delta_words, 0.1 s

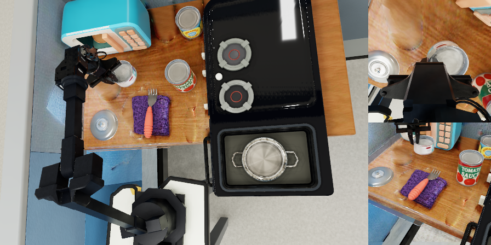R -359 633 229, 1 100 0, 82 -1 57, 8. Camera 724, -24 96 15, 97 25 0

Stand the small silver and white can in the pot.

R right 56 up 16 near 45 tipaway 1 cw 9 close 8
